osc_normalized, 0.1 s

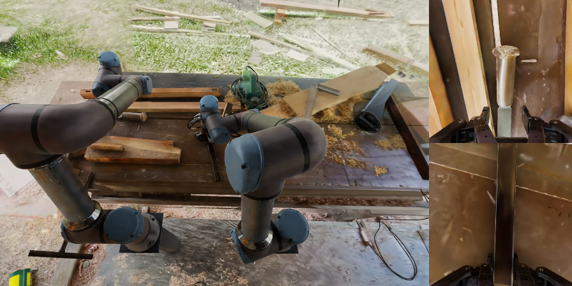R 440 5 22, 0 0 -100, -22 98 0, 30. L 607 470 106, 3 20 -98, -99 13 0, 52. Camera -109 -12 970, 50 -1 -87, 0 -100 1

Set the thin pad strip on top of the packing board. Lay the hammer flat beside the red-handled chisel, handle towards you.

[-0.001, -0.002, 0.055, -0.001, 0.002, -0.004, 1.00, -0.007, -0.018, -0.045, -0.052, 0.011, 0.000, -0.20]
